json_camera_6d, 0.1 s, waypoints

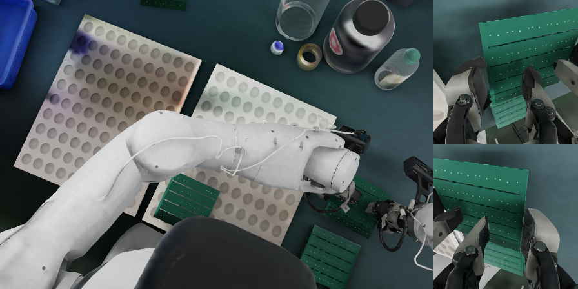R 350 149 1184, -31 -3 95, 82 50 28, 35. L 276 110 1191, 33 31 89, 81 39 -43, 36. Camera 1255, 0 -15 -99
{"right": {"position": [0.350, 0.149, 1.184], "rotation": [0.486, -0.863, 0.135, 0.817, 0.504, 0.280], "gripper": 0.035}, "left": {"position": [0.276, 0.110, 1.191], "rotation": [0.480, -0.868, 0.123, 0.814, 0.389, -0.432], "gripper": 0.036}}

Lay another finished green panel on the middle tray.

{"right": {"position": [0.312, 0.139, 1.185], "rotation": [0.484, -0.865, 0.134, 0.814, 0.501, 0.293], "gripper": 0.035}, "left": {"position": [0.248, 0.100, 1.193], "rotation": [0.485, -0.866, 0.125, 0.808, 0.389, -0.442], "gripper": 0.036}}
